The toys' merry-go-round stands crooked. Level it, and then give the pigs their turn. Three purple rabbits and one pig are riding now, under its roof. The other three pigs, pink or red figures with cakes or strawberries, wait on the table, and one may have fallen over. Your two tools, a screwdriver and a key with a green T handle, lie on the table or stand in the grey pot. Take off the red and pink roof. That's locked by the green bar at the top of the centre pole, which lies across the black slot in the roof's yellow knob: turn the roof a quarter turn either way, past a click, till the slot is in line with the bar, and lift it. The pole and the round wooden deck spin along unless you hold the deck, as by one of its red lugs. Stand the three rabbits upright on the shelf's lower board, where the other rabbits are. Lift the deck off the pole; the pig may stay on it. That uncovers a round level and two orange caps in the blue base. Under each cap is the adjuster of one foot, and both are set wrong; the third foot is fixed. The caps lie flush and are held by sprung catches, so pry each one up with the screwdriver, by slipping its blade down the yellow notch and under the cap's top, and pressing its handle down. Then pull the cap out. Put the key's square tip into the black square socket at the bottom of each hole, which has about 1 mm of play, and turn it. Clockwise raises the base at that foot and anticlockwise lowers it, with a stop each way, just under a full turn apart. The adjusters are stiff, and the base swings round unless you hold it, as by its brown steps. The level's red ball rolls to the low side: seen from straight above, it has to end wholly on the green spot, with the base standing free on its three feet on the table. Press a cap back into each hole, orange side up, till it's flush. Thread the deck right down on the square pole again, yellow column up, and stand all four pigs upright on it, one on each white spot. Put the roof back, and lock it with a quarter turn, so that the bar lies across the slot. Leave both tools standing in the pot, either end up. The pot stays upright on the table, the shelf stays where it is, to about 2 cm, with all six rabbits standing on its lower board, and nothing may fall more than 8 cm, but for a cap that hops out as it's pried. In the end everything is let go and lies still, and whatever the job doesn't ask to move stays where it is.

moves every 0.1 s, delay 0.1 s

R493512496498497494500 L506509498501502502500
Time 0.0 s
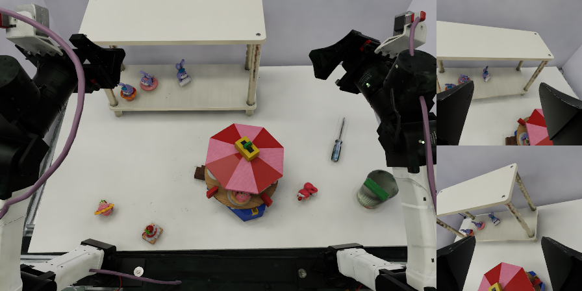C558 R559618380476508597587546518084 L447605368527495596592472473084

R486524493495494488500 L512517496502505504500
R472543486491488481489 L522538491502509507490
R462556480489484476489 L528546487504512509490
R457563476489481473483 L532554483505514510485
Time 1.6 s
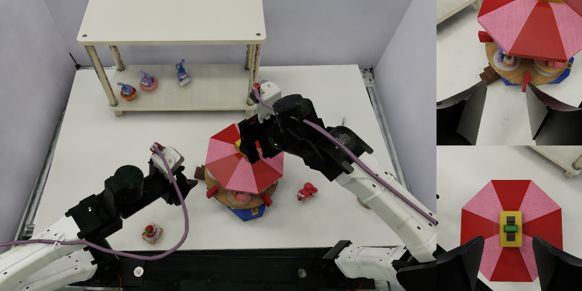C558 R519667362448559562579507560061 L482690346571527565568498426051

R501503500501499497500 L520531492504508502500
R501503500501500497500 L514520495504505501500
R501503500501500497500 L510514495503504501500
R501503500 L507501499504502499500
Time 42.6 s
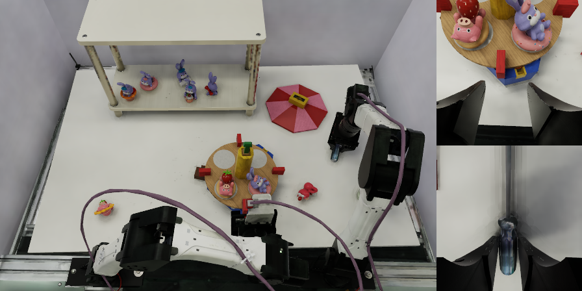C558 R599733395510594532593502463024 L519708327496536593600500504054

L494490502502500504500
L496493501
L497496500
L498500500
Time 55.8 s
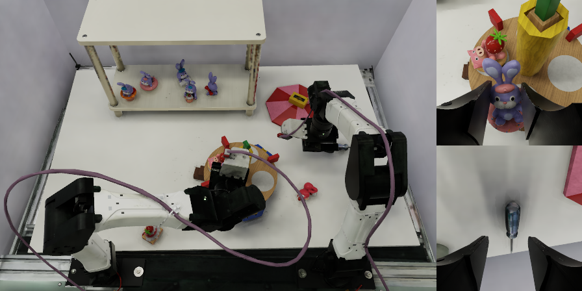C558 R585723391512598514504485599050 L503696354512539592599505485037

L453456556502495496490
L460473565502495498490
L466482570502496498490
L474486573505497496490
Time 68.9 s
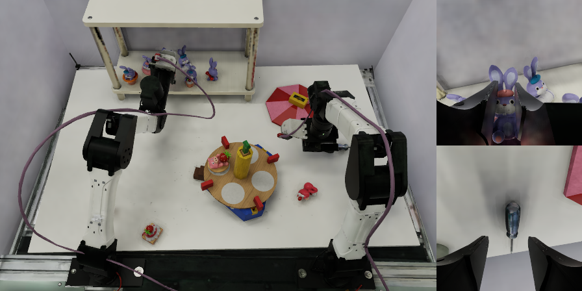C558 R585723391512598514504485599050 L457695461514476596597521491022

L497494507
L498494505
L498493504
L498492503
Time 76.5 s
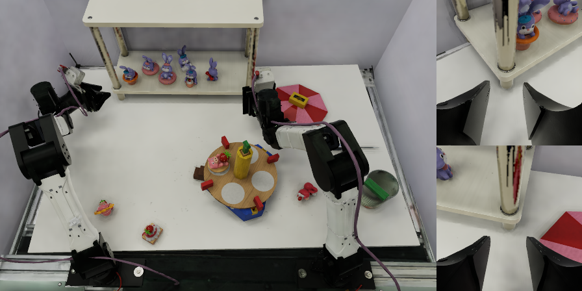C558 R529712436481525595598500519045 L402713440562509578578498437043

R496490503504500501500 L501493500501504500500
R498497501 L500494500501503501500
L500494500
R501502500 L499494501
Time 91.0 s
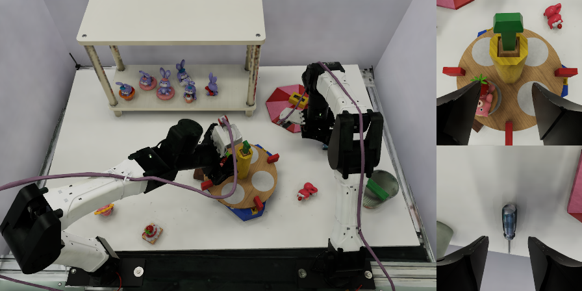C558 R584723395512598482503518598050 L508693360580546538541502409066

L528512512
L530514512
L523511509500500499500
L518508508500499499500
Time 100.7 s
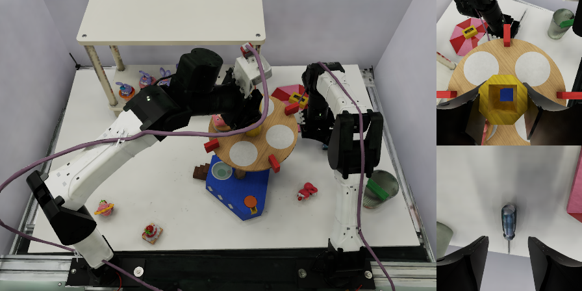C558 R584723396512598482504518598050 L518645368583539541543502410040

L420511502492486503490
L422516498492487503490
L427526497491488503490
L432532500491488504490
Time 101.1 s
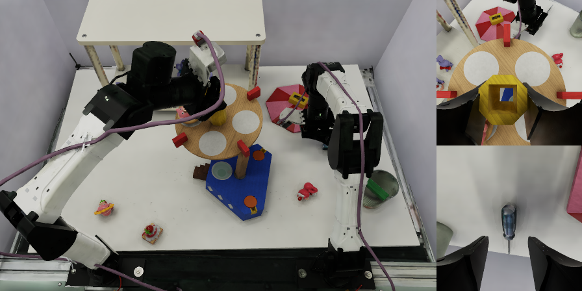C558 R584723396512598482504518598050 L495644373575538554558501418040

L436540502491488504490
L439543503492488503490
L441544503493488503490
L442542503494487502490
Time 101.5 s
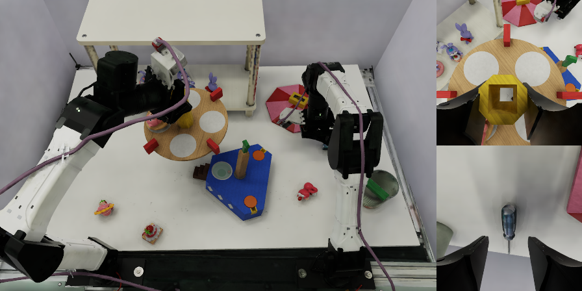C558 R584723396512598482504518598050 L475654377565542563570499428040

L444541504495487502490
L445542504495487501490
L446544504495487501490
L447546504494487501490
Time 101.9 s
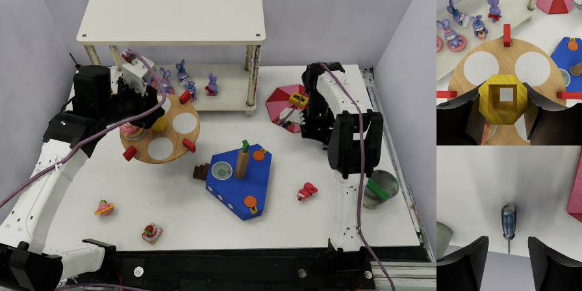C558 R584723396512598482504518598050 L457665382553543573581499441040

L448547503494487501490
L449546503495487501490
L448546501495487501490
L448545500495487501490
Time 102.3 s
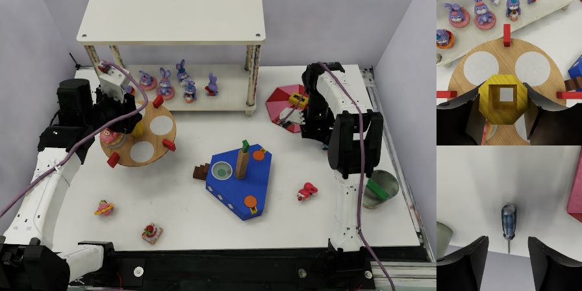C558 R584723396512598482504518598050 L439677386540546580590500455040

L448543499496487500490
L448543499496488500490
L448545500496488500490
L447547501495488499490
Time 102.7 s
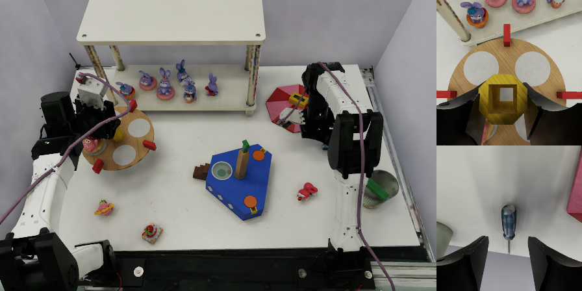C558 R584723396512598482504518598050 L421686388525545586596503471040

L449550502494488499490
L450551501494488498490
L459546499494490497490
L466542498494491497490
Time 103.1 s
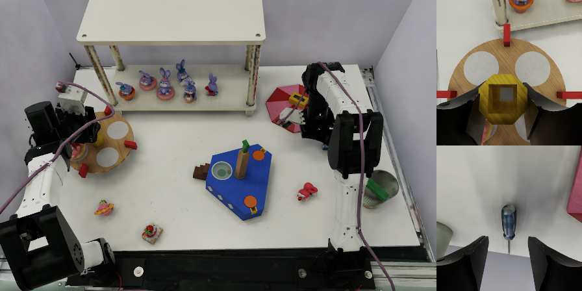C558 R584723396512598482504518598050 L406696391513545588599504484040

L479536495493494496490
L488533493492496495490
L496528490492498495490
L501525488492499495490
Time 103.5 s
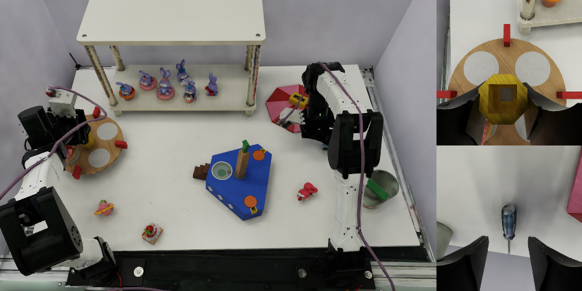C558 R584723396512598482504518598050 L397701393506545589599504491040

L504523487492500495490
L505523487491500495490
L505524486491500494490
L505524486491500494490
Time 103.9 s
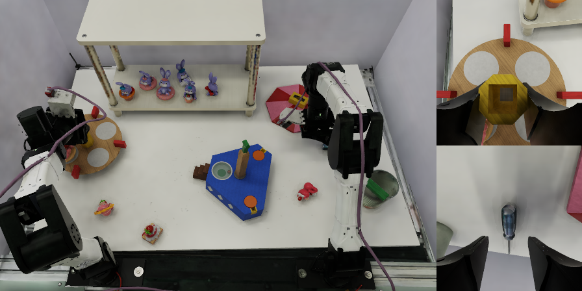C558 R584723396512598482504518598050 L396701393506545589599505491040

L505523486491500494490
L506520488492500495490
L506514491494500496490
L504508495496500497490
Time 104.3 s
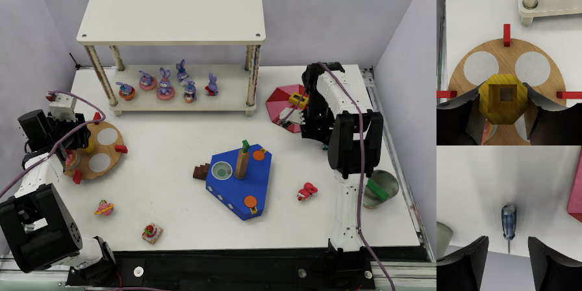C558 R584723396512598482504518598050 L397706390507550586600501491040

L503503497
hold
hold
L500498502
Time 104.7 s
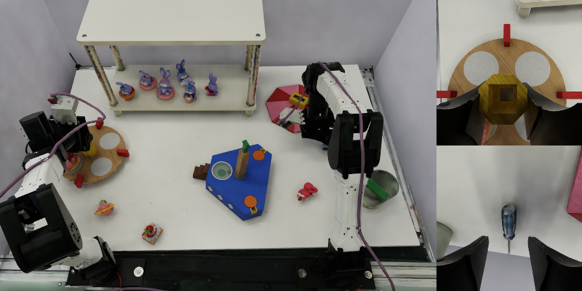C558 R584723396512598482504518598050 L398708389508552585600499491040

L500497502
L500497502
L500497502
L500497502
L500497502
L500497502
L500497502
L499497502
L499498502
L499498502
L499498502
R504506510510500500500 L498503504502500502490
R508512520520500500500 L497509505504500502490
R513516517524500500500 L497513504503500502490
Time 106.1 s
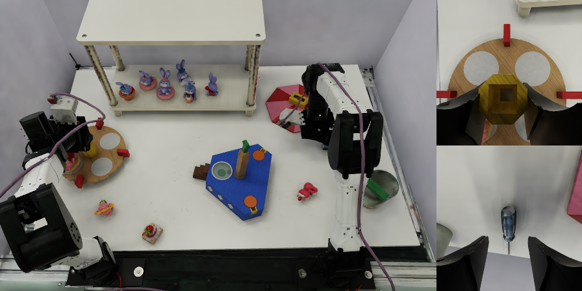C558 R585727394512598483504517598050 L397708390508551586600499491040

R517510518528500500500 L498518501
R519508517524500499500 L501520497499500500490
R519511514518499499500 L502520496
R516513513511499499500 L502515496
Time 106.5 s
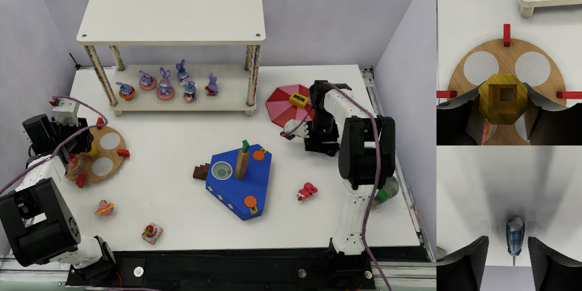C558 R589733393511599498506501600050 L397712391508551586600499491040

R513514507505499499500 L502511496
R509506508504499498500 L501507497
R505502508504498498500 L500506497
R503501507503498498500 L501506497
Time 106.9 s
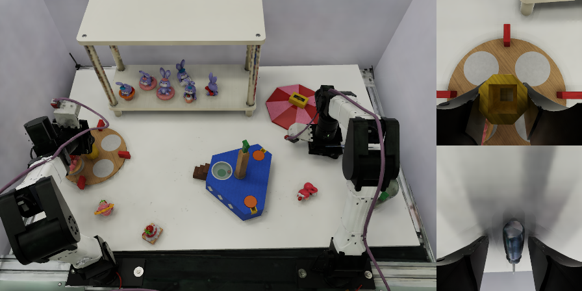C558 R592736393511599501507499600050 L397712391508550586600500491040

R503501506502498499500 L501507496
R503500505 L501507496499500500520
R503500505 L500505497499500500520
R503500505 L500502499499500500518
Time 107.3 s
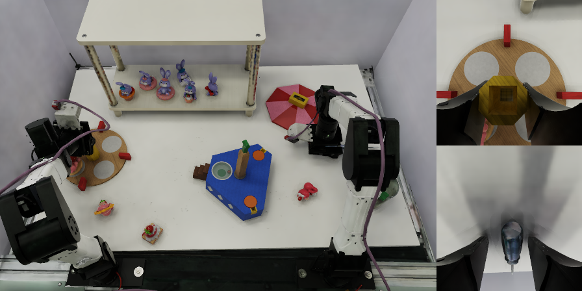C558 R592736393511599501505498600050 L397713391507548587600501491058

R502500504 L502507495497500499500
R502500503 L503509494495500498500
L502509494495500498500
L503508494496500498500
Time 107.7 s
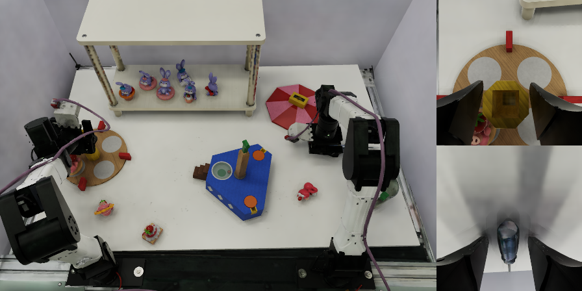C558 R592736394511599503504497600050 L397712391507548587600501491060

R500500500500501500460 L505505479494501497500
R500500499500501500460 L508501465492503496500
R499500499500501500470 L509491452493505497500
R499501498499501500486 L508482448496506499500
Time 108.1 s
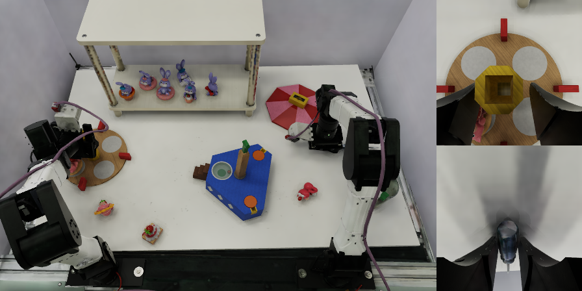C558 R593736395512599503505496600024 L398712384510553585599498490060

R499501498499501500486 L522488452498514501505
R499500498499500500486 L536500457497521501505
L558512469495532501507
L571515478494539501500
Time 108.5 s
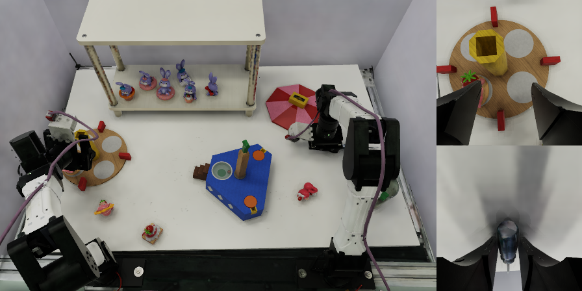C558 R593736395512599503505496600024 L404707372519552583597501477065

L580514490495545501505
L585511496496548501500
L581509499497548501505
L577504501498547501500
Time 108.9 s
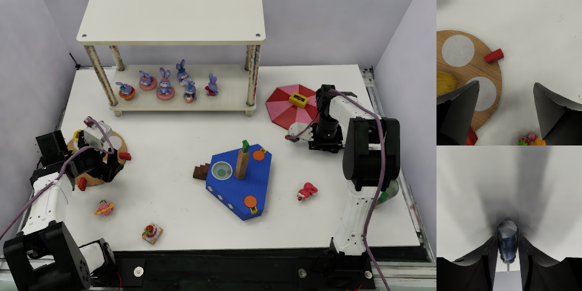C558 R593736395512599503505497600024 L428712370553557562576499435071

L574500500500547501505
L573500498500547500500
L574501495500547500500
L575503493499546499500
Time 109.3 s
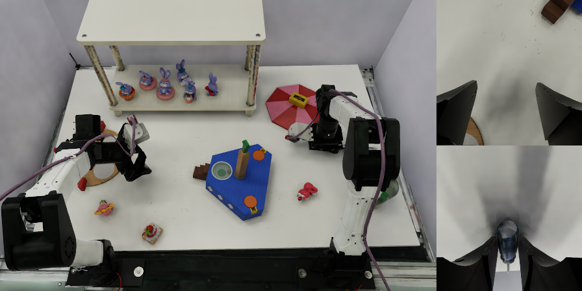C558 R593736394512599503505497600024 L451714372575559530538500407075

L571504492499542499500
L566504492498539499500
L555503493498532499500
L547501493498527498500
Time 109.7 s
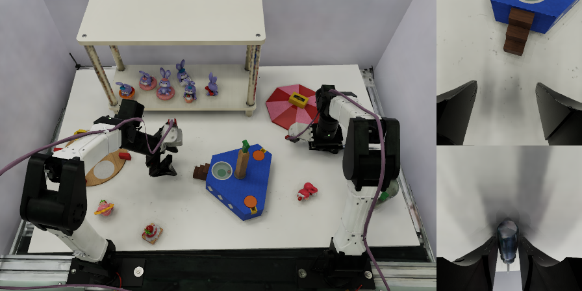C558 R593736394512599502505497600024 L472717372579561497497500400075

L534499494498519498500
L525498495497513497500
L514497495497508497500
L508496495497504497500
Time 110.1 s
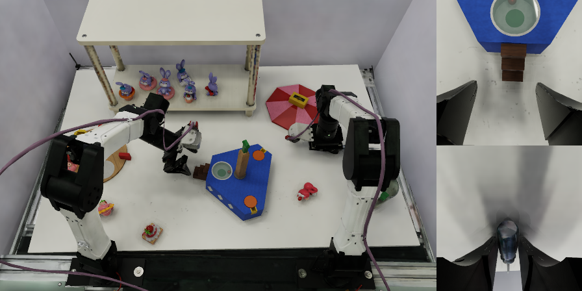C558 R593736394512599502505497600024 L481718373578561486481501402075

L504496495496503498500
L504495495496502498500
L504495495496502498500
L504496495496502498500
